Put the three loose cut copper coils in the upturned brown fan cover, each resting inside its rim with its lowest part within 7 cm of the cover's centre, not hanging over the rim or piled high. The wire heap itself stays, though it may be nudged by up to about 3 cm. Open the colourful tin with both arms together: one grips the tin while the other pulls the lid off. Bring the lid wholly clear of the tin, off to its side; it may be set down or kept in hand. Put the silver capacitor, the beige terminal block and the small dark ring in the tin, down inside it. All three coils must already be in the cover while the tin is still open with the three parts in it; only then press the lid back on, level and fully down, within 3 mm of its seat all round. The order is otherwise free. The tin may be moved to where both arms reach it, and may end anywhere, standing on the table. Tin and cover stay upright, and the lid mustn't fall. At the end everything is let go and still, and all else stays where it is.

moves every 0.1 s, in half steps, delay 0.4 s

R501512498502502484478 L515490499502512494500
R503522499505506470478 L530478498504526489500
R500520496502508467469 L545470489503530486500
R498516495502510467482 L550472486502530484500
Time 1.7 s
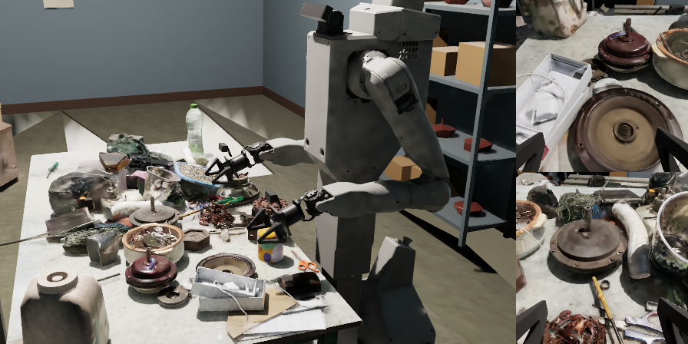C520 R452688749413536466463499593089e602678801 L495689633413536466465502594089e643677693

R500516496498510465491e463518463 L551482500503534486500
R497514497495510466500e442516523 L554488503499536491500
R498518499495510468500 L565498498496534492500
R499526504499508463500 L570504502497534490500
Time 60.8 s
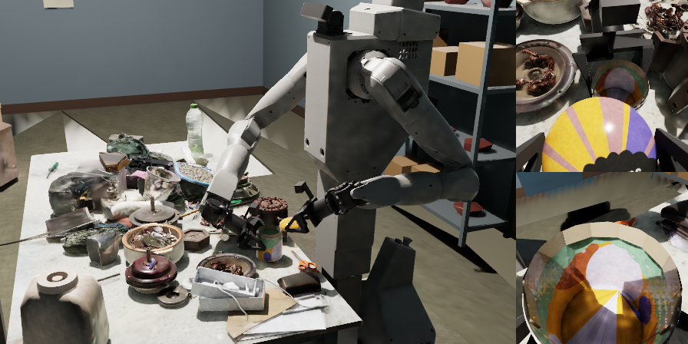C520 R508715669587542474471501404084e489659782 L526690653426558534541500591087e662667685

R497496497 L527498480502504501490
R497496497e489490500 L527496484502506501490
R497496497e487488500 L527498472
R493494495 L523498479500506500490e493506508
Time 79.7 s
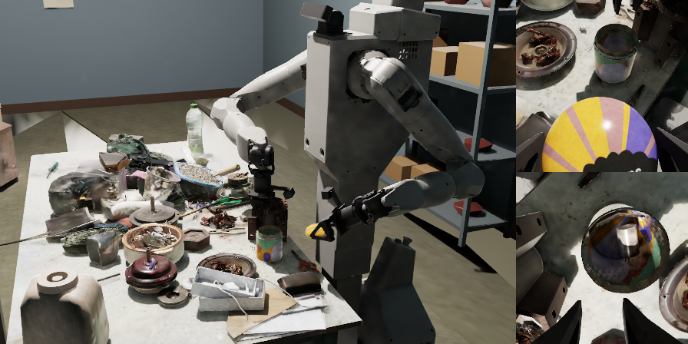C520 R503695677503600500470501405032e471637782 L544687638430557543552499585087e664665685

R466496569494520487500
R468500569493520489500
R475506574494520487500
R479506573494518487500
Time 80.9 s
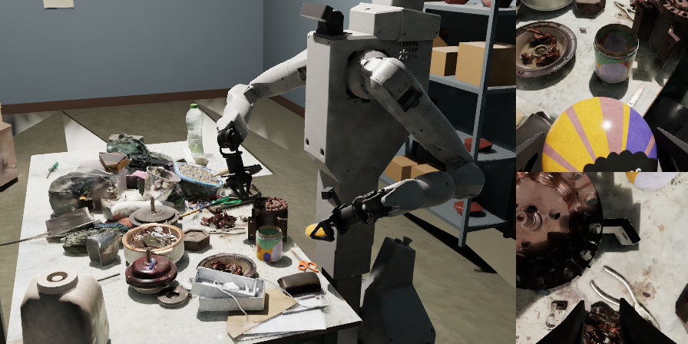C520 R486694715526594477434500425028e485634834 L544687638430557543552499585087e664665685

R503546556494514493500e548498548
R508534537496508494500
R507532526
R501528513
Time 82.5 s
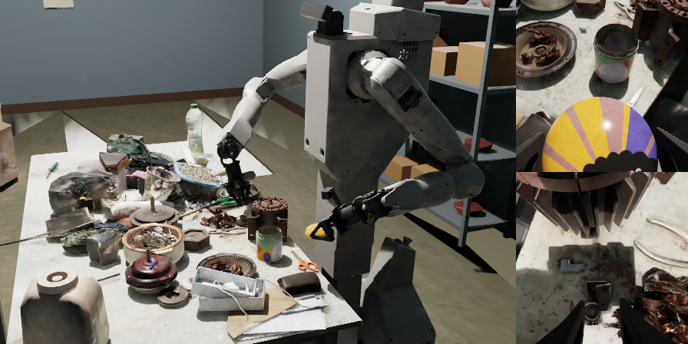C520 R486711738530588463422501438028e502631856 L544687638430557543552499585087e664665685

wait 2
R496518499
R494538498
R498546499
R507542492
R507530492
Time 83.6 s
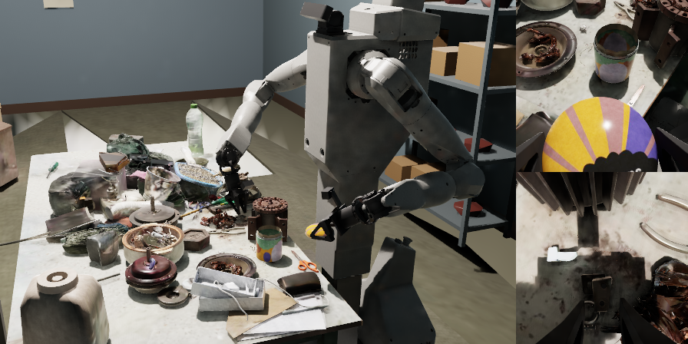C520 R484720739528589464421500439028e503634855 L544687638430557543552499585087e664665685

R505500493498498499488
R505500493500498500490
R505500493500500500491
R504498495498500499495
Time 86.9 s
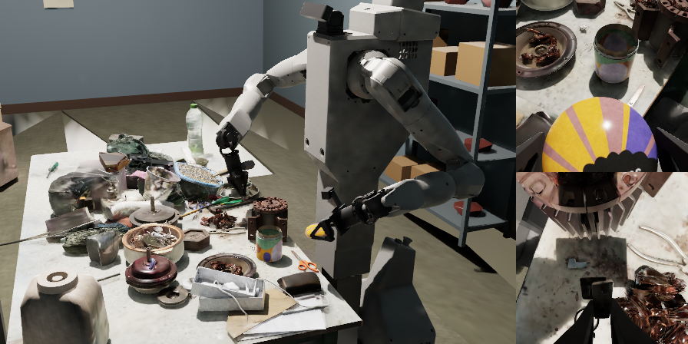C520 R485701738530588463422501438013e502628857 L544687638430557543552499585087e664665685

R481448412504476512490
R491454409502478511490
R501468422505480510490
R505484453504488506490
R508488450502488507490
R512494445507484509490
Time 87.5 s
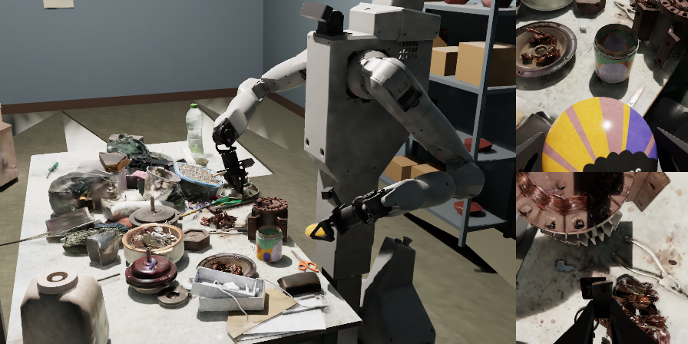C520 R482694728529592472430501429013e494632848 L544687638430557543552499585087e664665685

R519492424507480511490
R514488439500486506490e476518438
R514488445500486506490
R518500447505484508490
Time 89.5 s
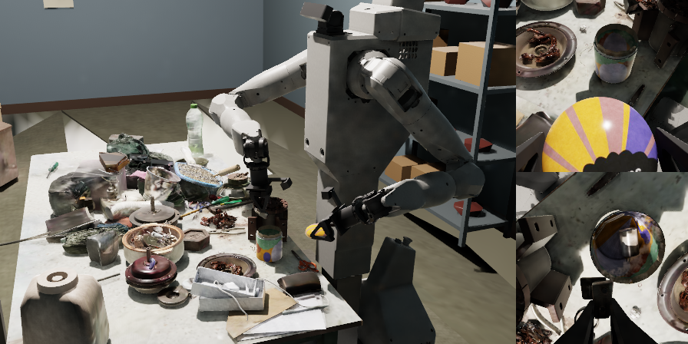C520 R503690676510599498473501404013e469634782 L544687638430557543552499585087e664665685

R506568489e518528492
R509570499
R505570504
R500568506
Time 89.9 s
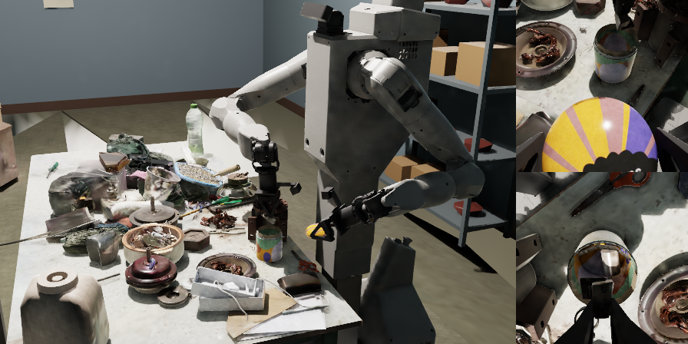C520 R509692668508600498475500403013e471636773 L544687638430557543552499585087e664665685

R498554506
R499538508e526536516
R498520506500500500514e520528514
R504512506499500497505
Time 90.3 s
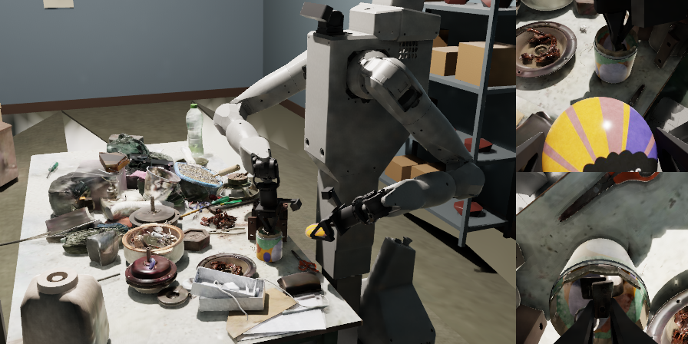C520 R510705668509600498474501403013e475642772 L544687638430557543552499585087e664665685

R501508509
R496502505
R497502503
hold
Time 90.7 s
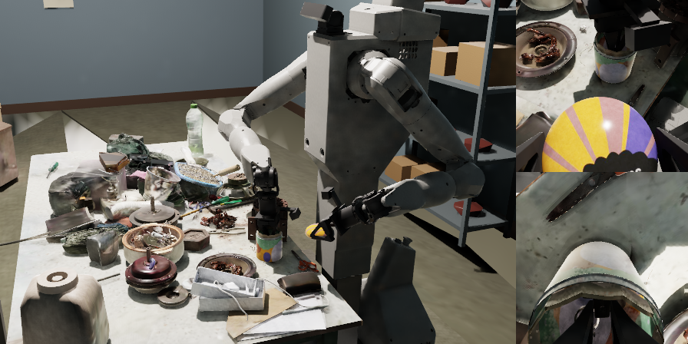C520 R510712668508600498475500403017e478647774 L544687638430557543552499585087e664665685

hold
R497470501
R497440501
R494416498
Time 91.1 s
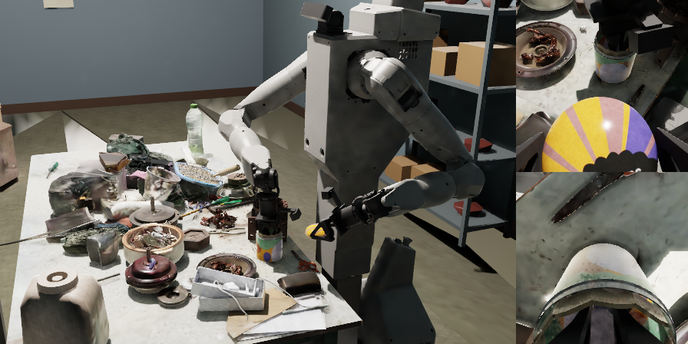C520 R510713669508600498475501403018e478647774 L544687638430557543552499585087e664665685

R491412495
R494448500
R497484501
R500504504
R502508505
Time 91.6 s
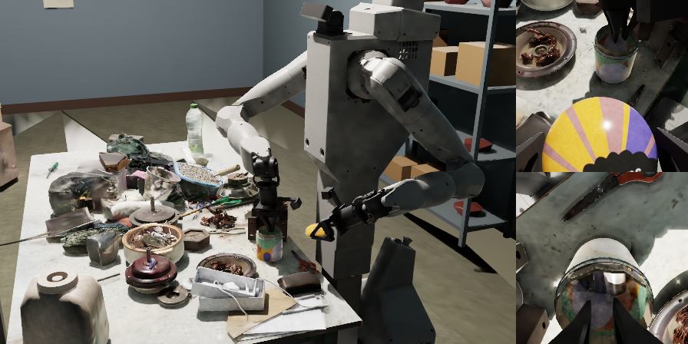C520 R510701669509600498475500403018e476643774 L544687638430557543552499585087e664665685

hold
hold
hold
R478500520501504498500
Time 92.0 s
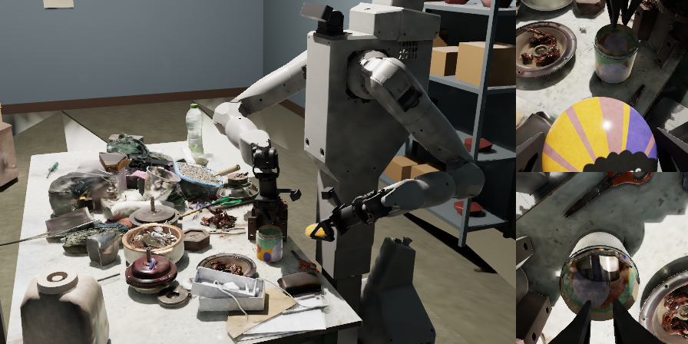C520 R510696668508600497475499403018e474640774 L544687638430557543552499585087e664665685

R454500538501508498500
R452502538500508500500
R449502539499520497500
R451500540496532492500
R448502549495538492500e503498578
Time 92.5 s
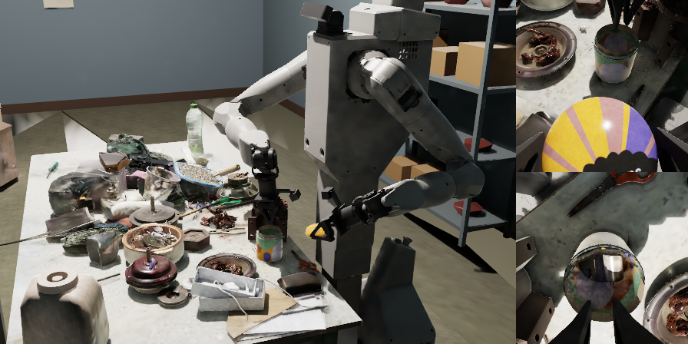C520 R508696671509600498474500403018e474640776 L544687638430557543552499585087e664665685

R443510556496538492500e506498581
R441506555498536493512
R442504549496538494512
R445506550494538493507
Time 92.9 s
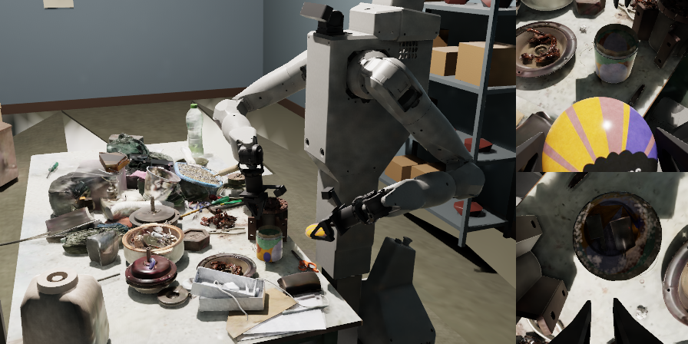C520 R498696678512599494458500409018e473640788 L544687638430557543552499585087e664665685

R448508553495536492500
R448510555495536492500
R446508553494538493500e542524566
R446508553493538495500e546526562
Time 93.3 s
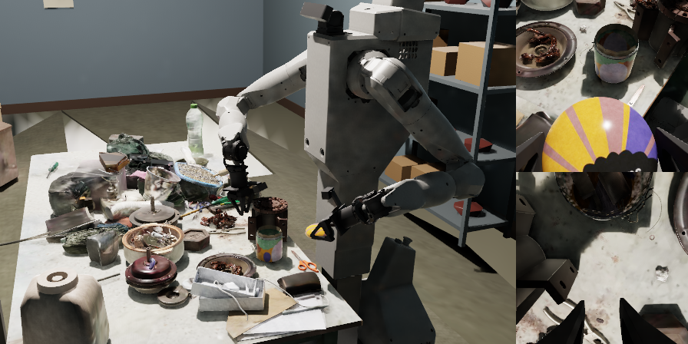C520 R486696688515598487435500424028e476641803 L544687638430557543552499585087e664665685

R455512554493536495500
R458514555494536493500
R453510553493536495500
R447508551492536497500
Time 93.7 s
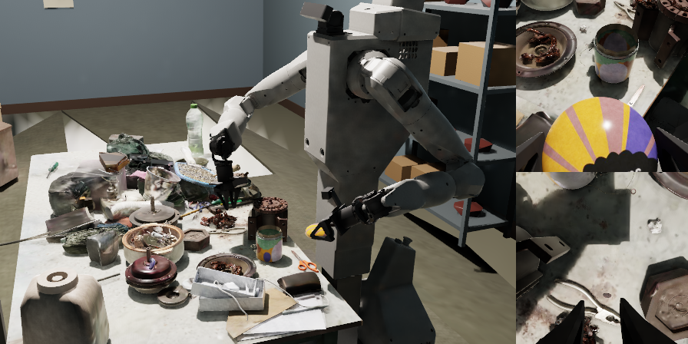C520 R473695697514596477417499444028e482644816 L544687638430557543552499585087e664665685

R449510552493536495500
R453512551493536495500
R453514551494536498500
R453514551494536498500
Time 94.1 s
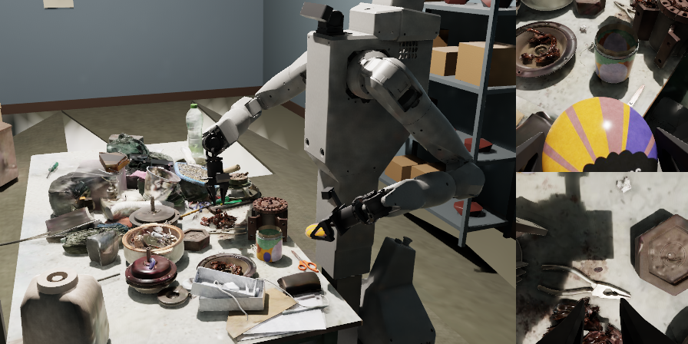C520 R463696706510594468405499468028e490647827 L544687638430557543552499585087e664665685

R453512551492536497500e487436559
R442502558496538500500e485434558
R420486560493542506500e502456548
R416486561493542508500
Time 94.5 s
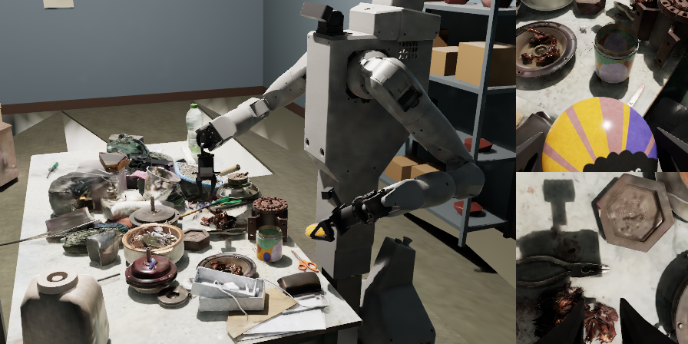C520 R452696715502592460400500493028e497648835 L544687638430557543552499585087e664665685

R439506556492538504500
R465528549492534497500
R469534544492534497500
R465544538493532502500e526512512
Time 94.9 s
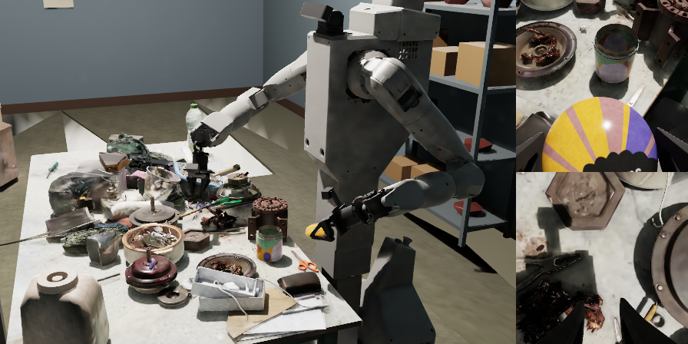C520 R440695725490589455402499521028e498641844 L544687638430557543552499585087e664665685

R467546531495526502500e514504507
R477534521497516501500
R475524516499510504500
R485530507
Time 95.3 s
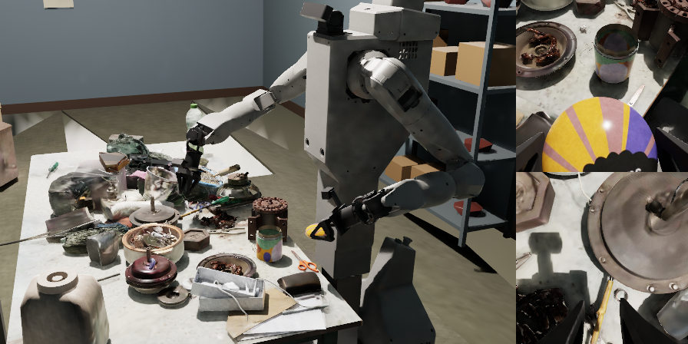C520 R429699736476586455411500546028e505644848 L544687638430557543552499585087e664665685

R490530503e487488501
R496528500498502499500e484484503
R488512504
R474496507500504506500
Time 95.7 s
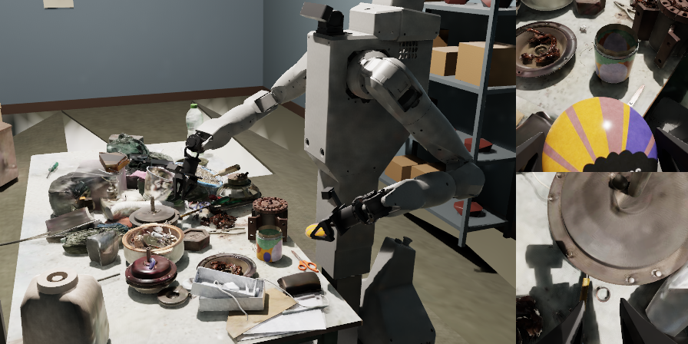C520 R424706741471585456417500556028e507645849 L544687638430557543552499585087e664665685

R481502506
R490510503e489488502
R493512502e487486501
R489506502
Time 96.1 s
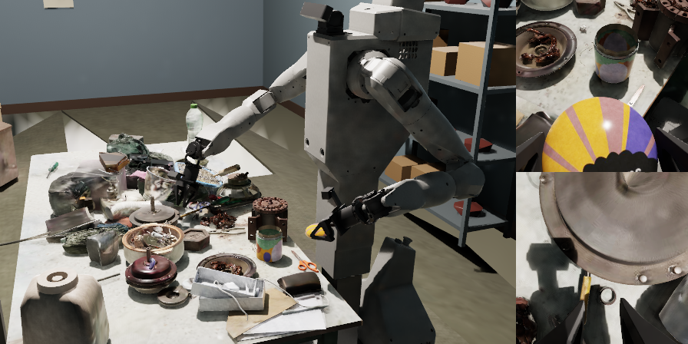C520 R424712741472585456417502556028e505644848 L544687638430557543552499585087e664665685

R482494502
R489494500
R494496498
R496496499
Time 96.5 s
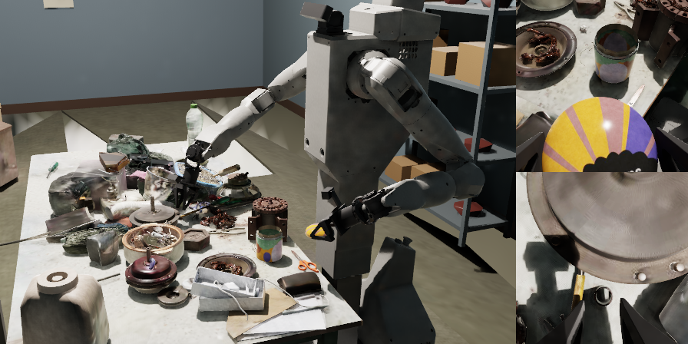C520 R424716742472585456417501556028e504642848 L544687638430557543552499585087e664665685

R496496499
R496496499
R496496499
R498496499
R498496499
hold
R499522502
R499546502
R507546498
R522536487
R519528484
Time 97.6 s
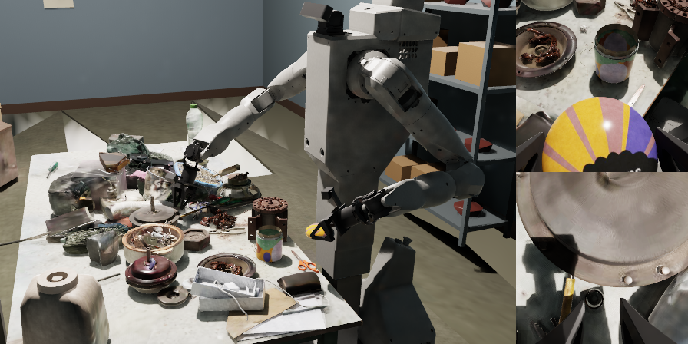C520 R422715742470585456418500557028e504642848 L544687638430557543552499585087e664665685

R508528490
R503518492498500499495e493500495
R503512497500500500495e494496500
R499500497500500500490
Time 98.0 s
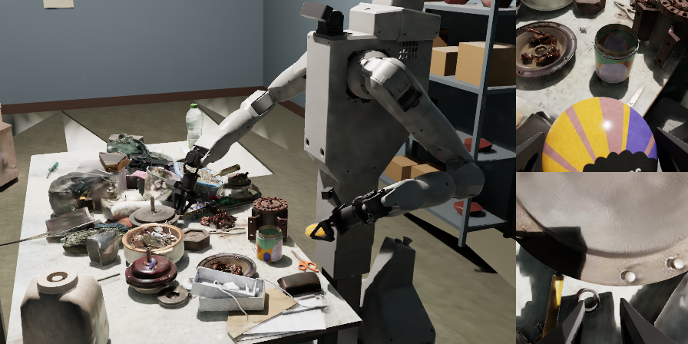C520 R422722743470585457418500557028e504644847 L544687638430557543552499585087e664665685

R498500499500500500490
R500502500500500500490
R500502500500500500491
R501502498500500500495
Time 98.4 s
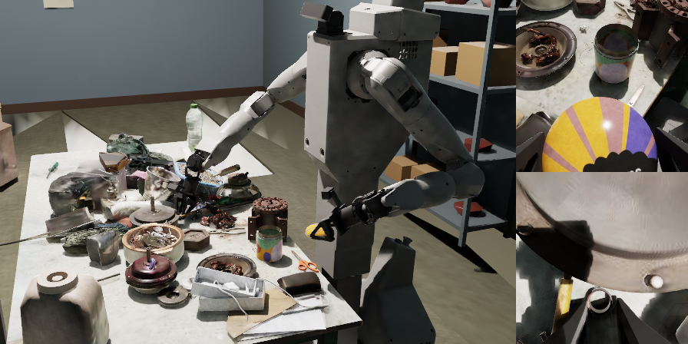C520 R423725741470585456418500557022e504645846 L544687638430557543552499585087e664665685

R501502498500500500495
R504494508500500500495
R506488517500500500505
R505466521
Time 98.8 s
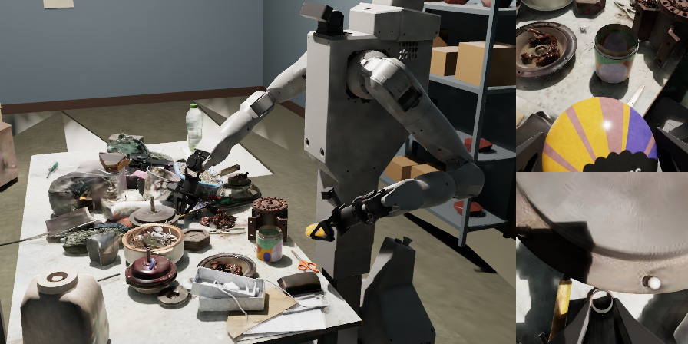C520 R423725741470584456418500557018e504645846 L544687638430557543552499585087e664665685

R505446517
R502426507
R499418502
R497448501
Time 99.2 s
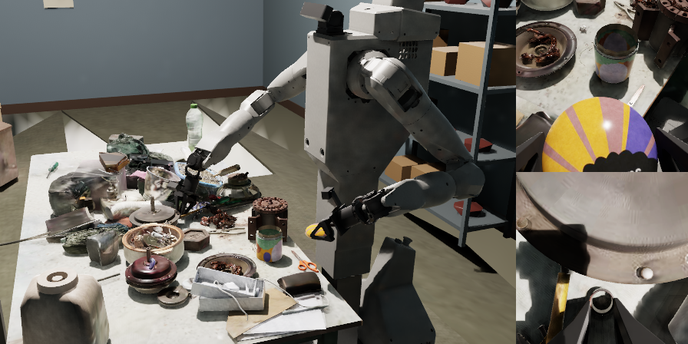C520 R424724743470585456418500557019e504643848 L544687638430557543552499585087e664665685

R497482501e492484505
R501504503
R504506501
hold
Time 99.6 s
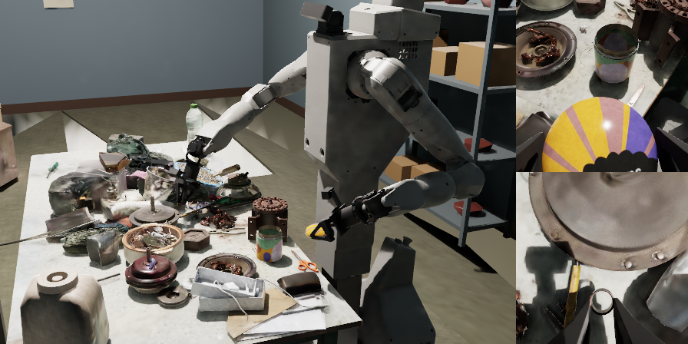C520 R424710744470584456418501557019e504638852 L544687638430557543552499585087e664665685

hold
hold
R516476485503486499500
R535452468508470496500
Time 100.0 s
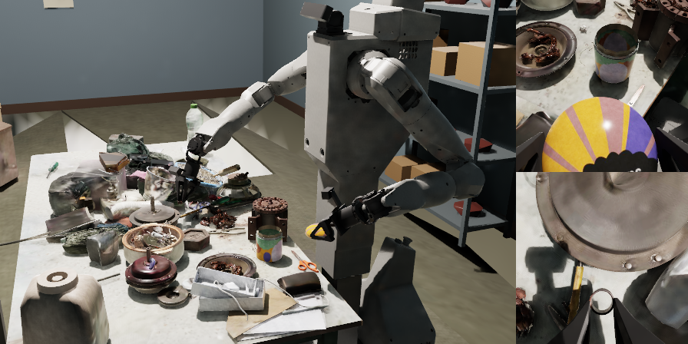C520 R425709744470585456417501556019e503636853 L544687638430557543552499585087e664665685

R543438454510462497500
R542436445506462500500
R544454444506466500500
R550472446507468498500e457474478
R539484457504476500500e463476480
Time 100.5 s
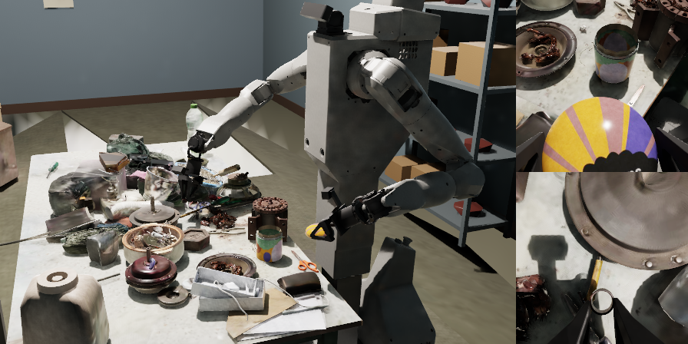C520 R431706741479587456411501545019e501634853 L544687638430557543552499585087e664665685

R543484452506472500500e461480473
R537478445508468503500
R530478447504474501500
R537482445504474501500
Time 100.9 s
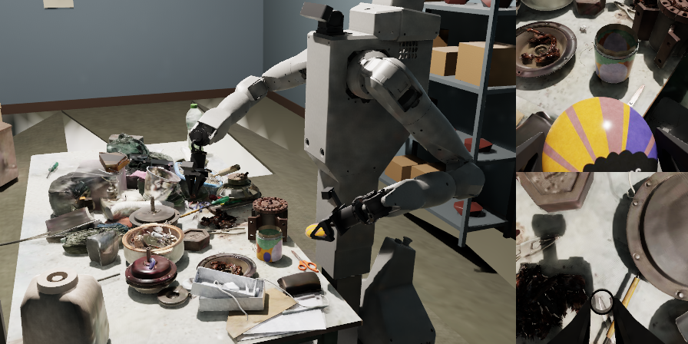C520 R440699732490590457403501524019e494629850 L544687638430557543552499585087e664665685

R551492448506470500500
R544496456506476500500
R543488448504474501500e460482458
R545488446506470502500e454476451
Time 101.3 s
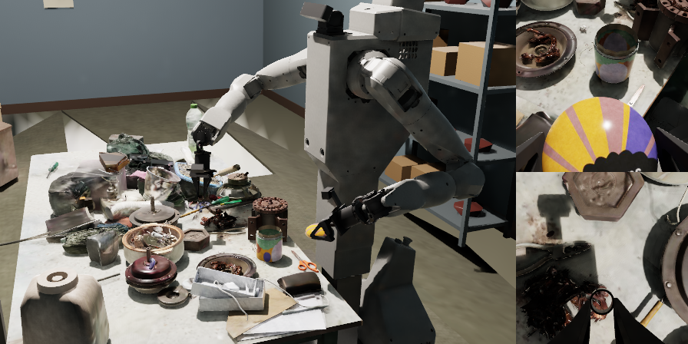C520 R447697724498592460400500505019e488626845 L544687638430557543552499585087e664665685

R540484451505472504500
R537478441502472505500
R547484443505470504500
R544494455506474502500
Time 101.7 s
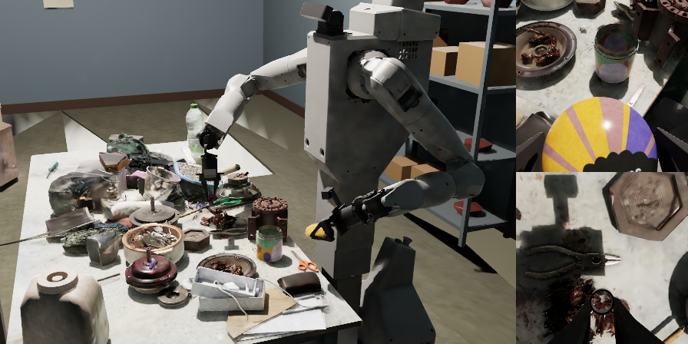C520 R458698717506594466401502487019e482625838 L544687638430557543552499585087e664665685

R543490448505474504500
R549490448505470504500
R541490453503474503500
R545488448503472503500
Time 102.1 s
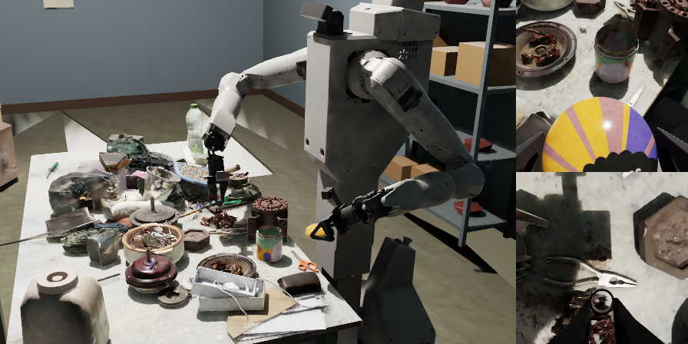C520 R466696708511595471405501468019e475622829 L544687638430557543552499585087e664665685

R551492448507468505500
R543492454505474504500e484508439
R545488446502472505500e487514436
R555498450504470506500
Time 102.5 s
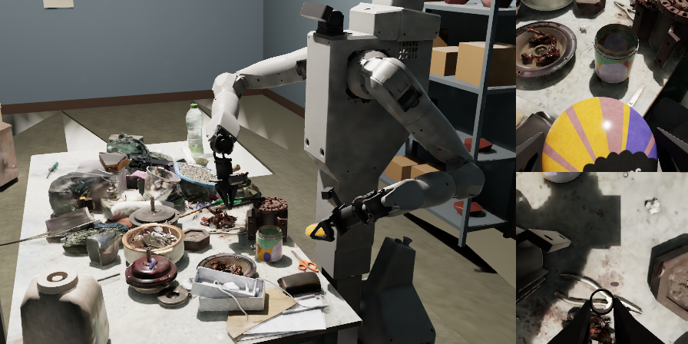C520 R475696700514596477412501452019e469621818 L544687638430557543552499585087e664665685

R552504462506474502500
R548492450502474505500
R545488446504470508500e495514426
R541492453504474508500e502524437
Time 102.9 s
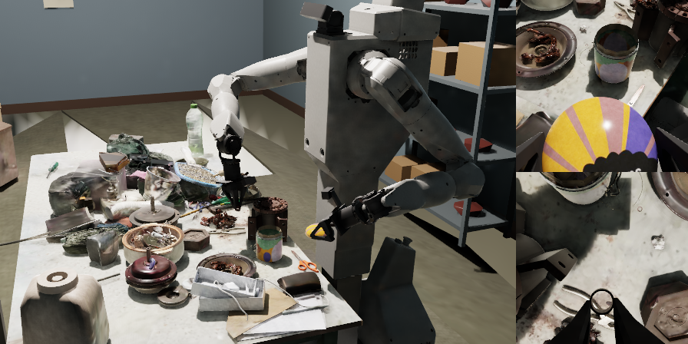C520 R483694692514598484423500436019e465620807 L544687638430557543552499585087e664665685

R557502451503474503500
R565510458505468504500
R548502458502474505500e508520437
R545494448500482504500e517536442
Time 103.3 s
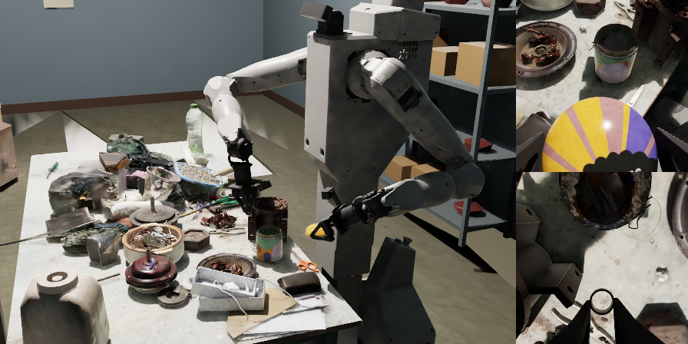C520 R491693684512599490437499422019e463620794 L544687638430557543552499585087e664665685

R553510449499488502500
R559524466504488500500
R540538478503492499500
R514556490e537568499
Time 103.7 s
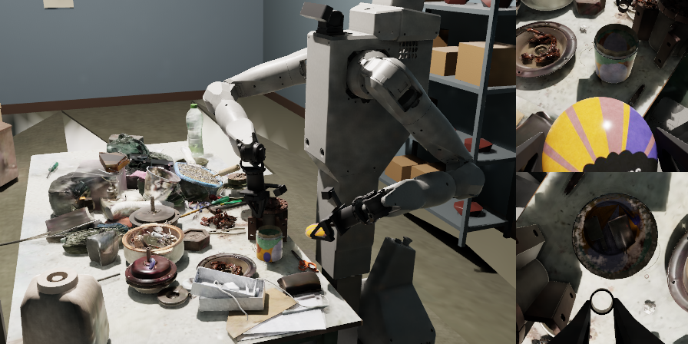C520 R500693675510599494451500413019e464623781 L544687638430557543552499585087e664665685

R501570496e546584515
R514586507e549586516
R526576510
R522548504
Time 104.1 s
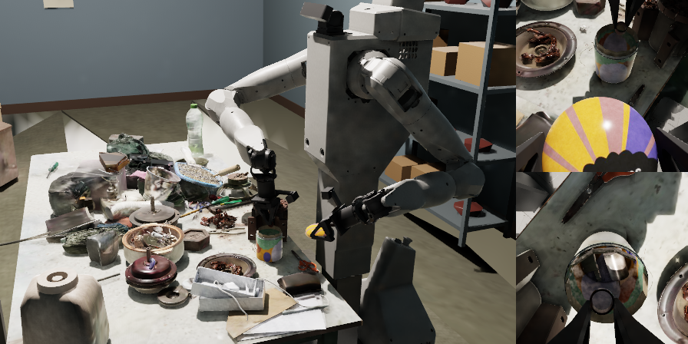C520 R508698669510599496457500410019e467629773 L544687638430557543552499585087e664665685

R507516494499500502514e519526501
R502496488497500503505e513518500
R510500495
R512504502
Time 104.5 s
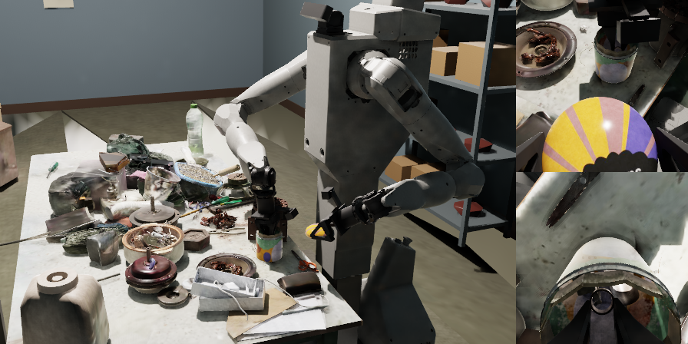C520 R509713671511599497456502410019e475642775 L544687638430557543552499585087e664665685

R508502501
R505500498
R505500498
R505470498
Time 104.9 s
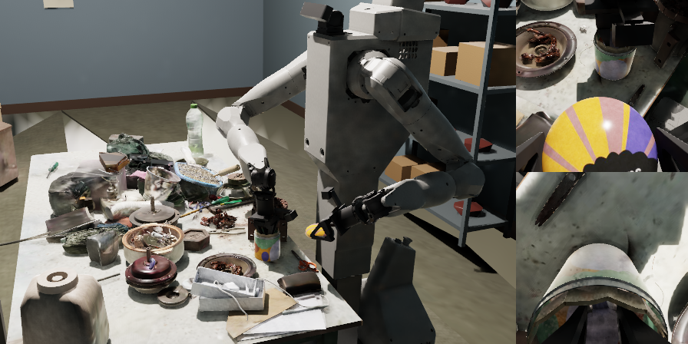C520 R508713669509600496456500410024e476644775 L544687638430557543552499585087e664665685

R507438498
R505416498
R494406493e485478499
R492444497e495494502
R500488500
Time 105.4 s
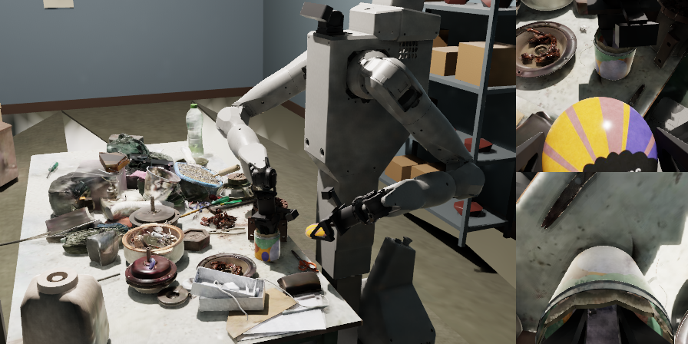C520 R510710670510599497456501410024e476644775 L544687638430557543552499585087e664665685

R509514510
R507508505
hold
hold
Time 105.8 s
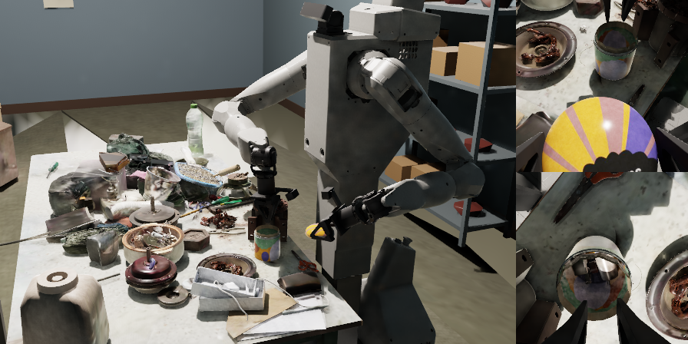C520 R508694668509599495457499410024e473639774 L544687638430557543552499585087e664665685

hold
R485498518495508490500 L478502520
R470494536492514482500 L456506539
R463502544493516485500 L452504544
R466508547494516487500 L451498540
R474502542491516484500 L449504539e465524521
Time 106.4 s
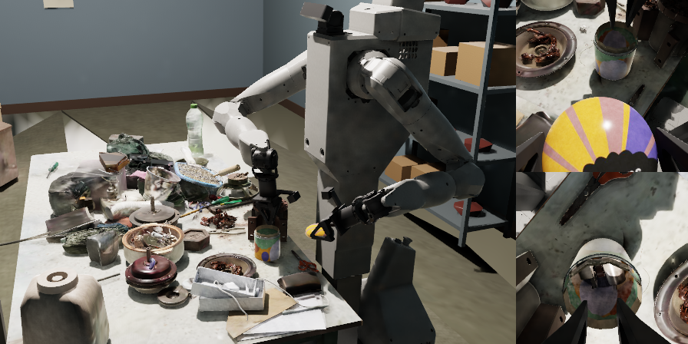C520 R510696669511599495456500410024e474640776 L544688638431558543552499585087e664666685

R473496543491516484500 L443504551e460524522
R477502532495510492500 L460496532
R477504532495510490500e524518551 L462496527
R476498531490514486500e532522559 L455502530
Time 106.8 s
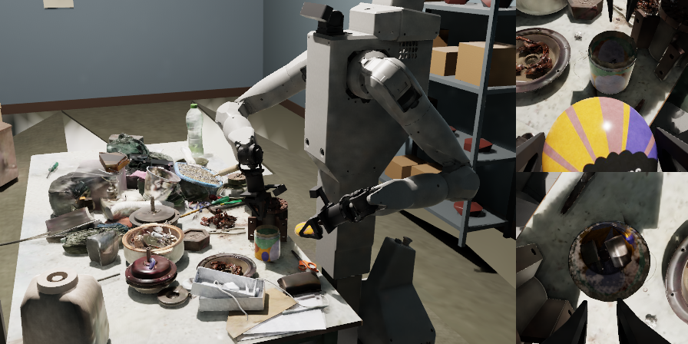C520 R502695676520597487446500416024e476644789 L535690647431558543553499585087e660668686

R474500542489516483500 L443506551
R482510536495510492500 L461498530
R481506534493512491500 L464502523
R473498533488516487500 L455510530
